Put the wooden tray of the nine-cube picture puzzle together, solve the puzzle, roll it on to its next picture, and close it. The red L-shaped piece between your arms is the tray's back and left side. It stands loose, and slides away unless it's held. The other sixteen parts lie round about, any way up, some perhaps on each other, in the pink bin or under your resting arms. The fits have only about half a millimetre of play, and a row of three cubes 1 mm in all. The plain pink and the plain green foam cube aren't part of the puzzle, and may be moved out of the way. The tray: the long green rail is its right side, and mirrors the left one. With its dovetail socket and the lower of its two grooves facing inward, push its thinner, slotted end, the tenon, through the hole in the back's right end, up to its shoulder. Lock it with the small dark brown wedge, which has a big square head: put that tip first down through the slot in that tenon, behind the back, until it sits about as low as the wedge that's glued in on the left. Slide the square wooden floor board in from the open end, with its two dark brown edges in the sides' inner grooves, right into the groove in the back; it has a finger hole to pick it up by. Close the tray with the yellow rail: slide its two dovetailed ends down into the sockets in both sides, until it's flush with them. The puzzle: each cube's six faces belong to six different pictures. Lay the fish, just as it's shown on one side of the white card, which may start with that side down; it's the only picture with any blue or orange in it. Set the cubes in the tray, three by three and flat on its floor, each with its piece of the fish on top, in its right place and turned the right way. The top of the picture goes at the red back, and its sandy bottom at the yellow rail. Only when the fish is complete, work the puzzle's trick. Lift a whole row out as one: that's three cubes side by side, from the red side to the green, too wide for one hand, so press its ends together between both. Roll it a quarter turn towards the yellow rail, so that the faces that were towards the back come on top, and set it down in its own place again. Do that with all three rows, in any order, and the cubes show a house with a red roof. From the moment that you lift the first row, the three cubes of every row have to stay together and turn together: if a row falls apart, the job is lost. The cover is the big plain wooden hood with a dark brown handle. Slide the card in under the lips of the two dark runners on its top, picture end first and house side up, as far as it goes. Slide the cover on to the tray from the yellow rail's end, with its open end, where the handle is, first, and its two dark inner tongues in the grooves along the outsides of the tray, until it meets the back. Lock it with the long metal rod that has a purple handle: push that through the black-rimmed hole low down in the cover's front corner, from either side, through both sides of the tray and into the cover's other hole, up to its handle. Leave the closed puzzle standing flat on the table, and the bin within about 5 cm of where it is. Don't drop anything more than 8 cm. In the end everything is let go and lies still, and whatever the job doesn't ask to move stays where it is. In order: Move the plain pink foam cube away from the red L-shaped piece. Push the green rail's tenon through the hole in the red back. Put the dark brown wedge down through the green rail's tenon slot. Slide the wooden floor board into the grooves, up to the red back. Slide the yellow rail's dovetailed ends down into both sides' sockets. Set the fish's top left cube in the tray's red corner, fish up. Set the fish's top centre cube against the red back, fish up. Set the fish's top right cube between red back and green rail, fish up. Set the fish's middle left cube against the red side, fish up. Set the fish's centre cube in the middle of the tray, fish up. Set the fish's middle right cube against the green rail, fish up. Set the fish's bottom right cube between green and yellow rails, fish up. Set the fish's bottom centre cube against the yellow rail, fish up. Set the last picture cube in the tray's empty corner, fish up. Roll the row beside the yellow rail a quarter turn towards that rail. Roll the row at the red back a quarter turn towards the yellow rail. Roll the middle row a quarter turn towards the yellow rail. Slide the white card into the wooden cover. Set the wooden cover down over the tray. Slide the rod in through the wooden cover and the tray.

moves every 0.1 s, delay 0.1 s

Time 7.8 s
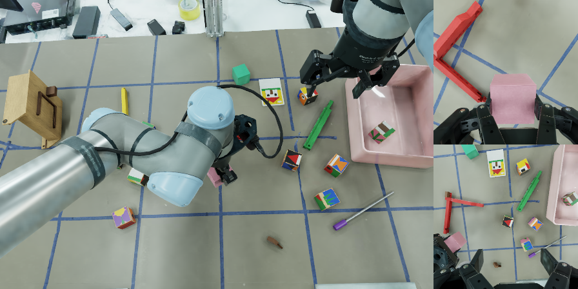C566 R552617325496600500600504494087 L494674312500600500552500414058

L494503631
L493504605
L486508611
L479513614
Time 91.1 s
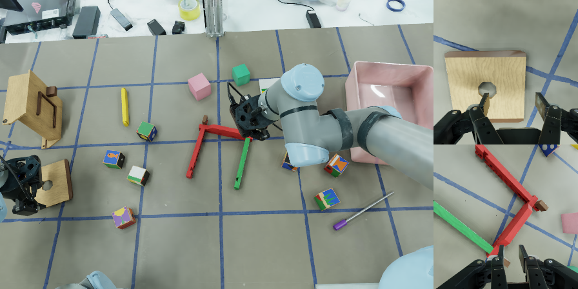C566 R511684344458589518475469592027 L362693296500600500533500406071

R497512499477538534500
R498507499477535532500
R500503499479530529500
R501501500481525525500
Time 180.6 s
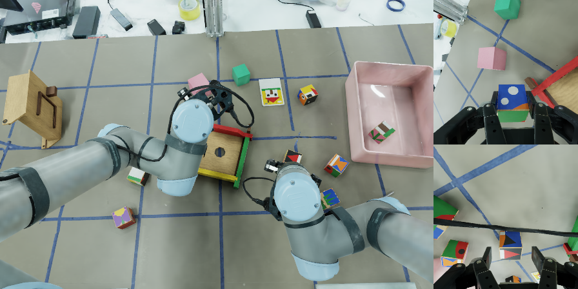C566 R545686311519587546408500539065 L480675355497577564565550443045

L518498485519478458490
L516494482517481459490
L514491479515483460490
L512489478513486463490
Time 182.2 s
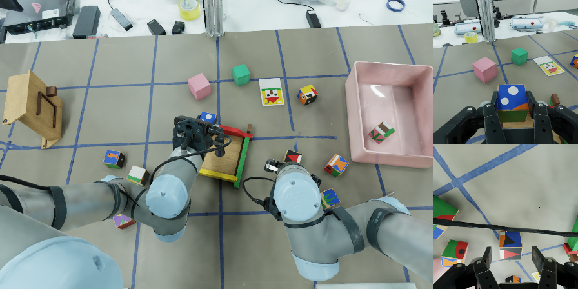C566 R545686311519587546408500539065 L486670344521550584597501475045

hold
hold
L501516501
L501547501499500500490
L501562500
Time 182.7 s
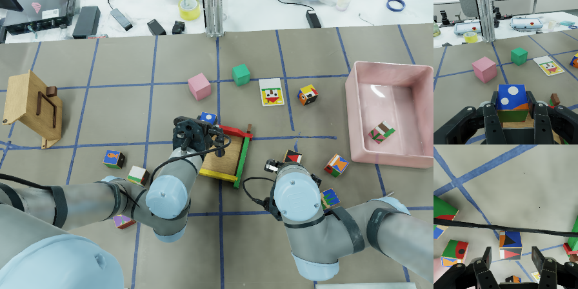C566 R545686311519587546408500539065 L486674344522550584597500475045

L501554500
L500539500
L500522500
L500511500
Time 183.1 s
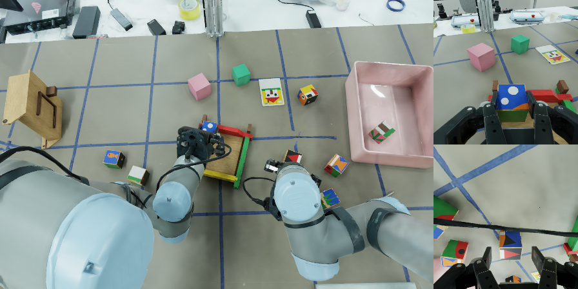C566 R545686311519587546408500539065 L486685344522551583597500475045

L500504501
hold
hold
hold
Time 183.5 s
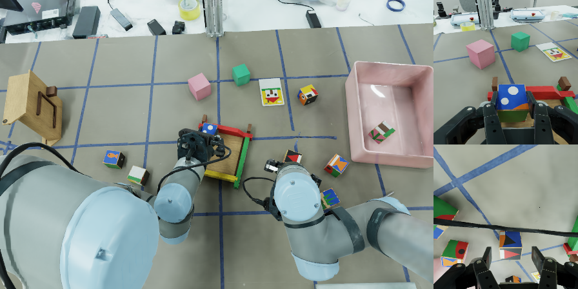C566 R545686311519587546408500539065 L487686344522551583597500475045

hold
L501501501
L501502502
L501503501
L500503501
L500503500
L500503500
L500503500
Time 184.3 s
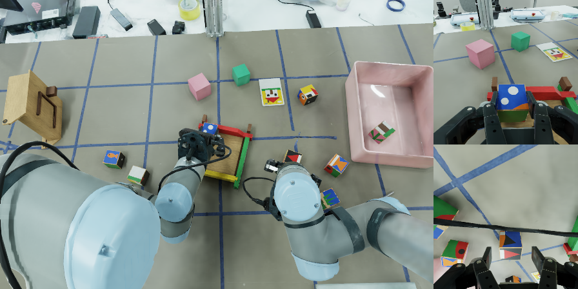C566 R545686311519587546408500539065 L487687344522551583597500475045

L500503500
L500503500
L500503500
L500504500
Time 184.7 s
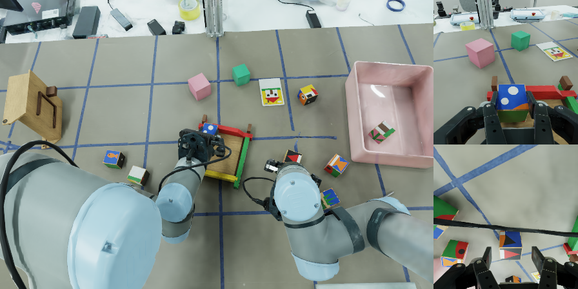C566 R545686311519587546408500539065 L487688344522551583597500475045

L500503500
L500503500
L500503500
L500504500
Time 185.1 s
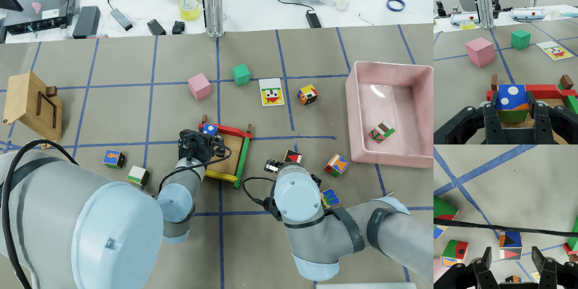C566 R545686311519587546408500539065 L487688344522551583597500475045

L500504500
L500504500
L500504500
L500504500
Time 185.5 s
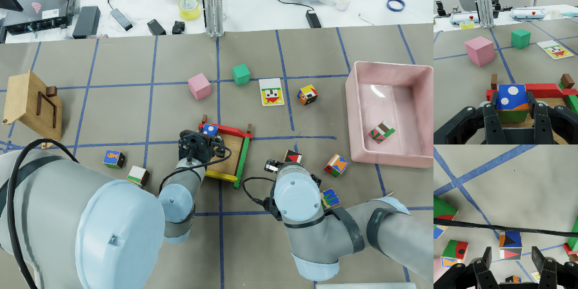C566 R545686311519587546408500539065 L487689344522551583597500475045

L500503500
L500502500
hold
hold
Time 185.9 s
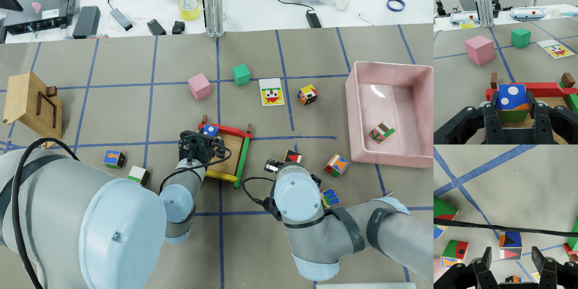C566 R545686311519587546408500539065 L487690344522551583597500475045

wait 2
L500500499500500500514
L500500499500500500505
L500500499499500500505
L500500500499500500505
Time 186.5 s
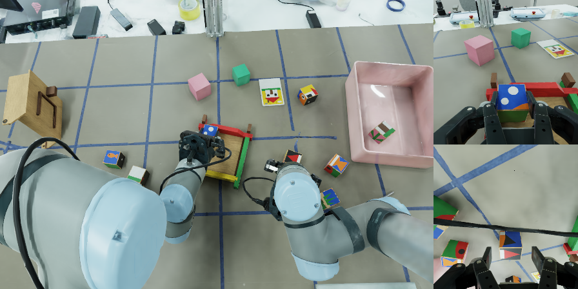C566 R545686311519587546408500539065 L487690344522551583597500475046

L500501500
L500500500
hold
hold
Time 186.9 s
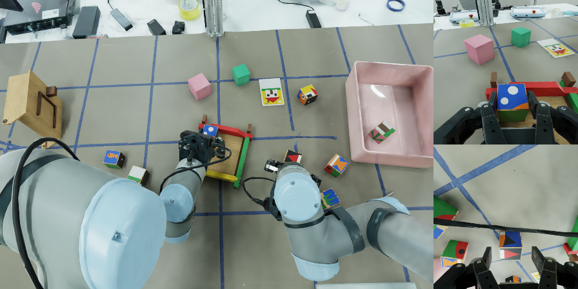C566 R545686311519587546408500539065 L487690344522551583597500475050

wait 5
L500488499
L500475499
L500464499
L500456499
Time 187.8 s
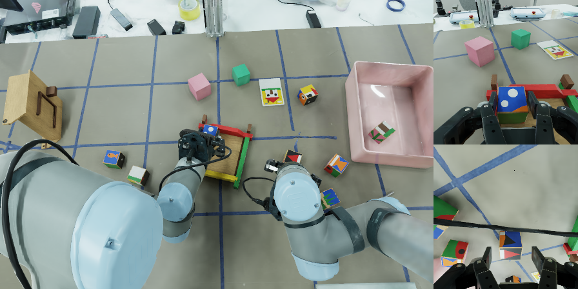C566 R545686311519587546408500539065 L487687344522551583597500475050

L500463500500500500515
L500471499500500500515
L500482499500500500515
L500490499500500500515
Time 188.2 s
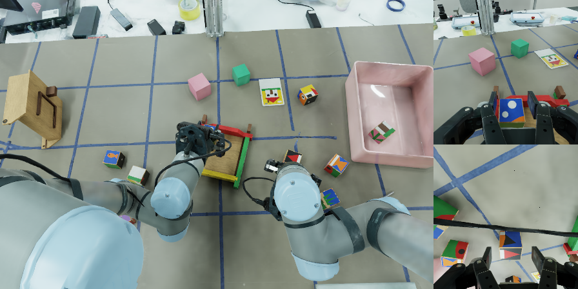C566 R545686311519587546408500539065 L487677344522551583597500475063

L500496499500500500505
hold
hold
hold
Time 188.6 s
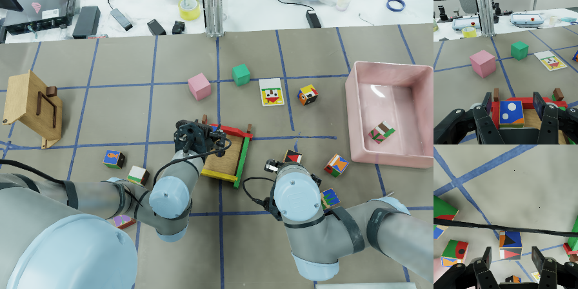C566 R545686311519587546408500539065 L487676344522551583597500475065

hold
L499501501
L495503504498498499500
L488505507495495497500
L479509512491491495500
L470511516487487493500
L460513519483484491500
L451515520480480489500
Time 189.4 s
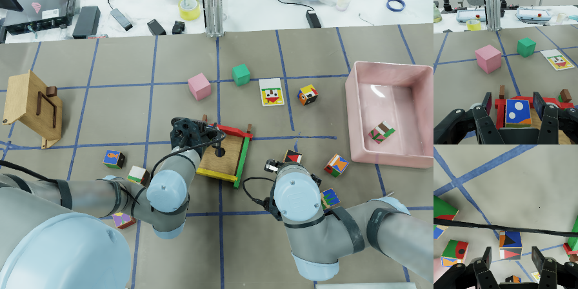C566 R545686311519587546408500539065 L481679347518558580598494483065

L443516519478476488500
L435516517475472486500
L429516512474468485500
L424515507473465484500
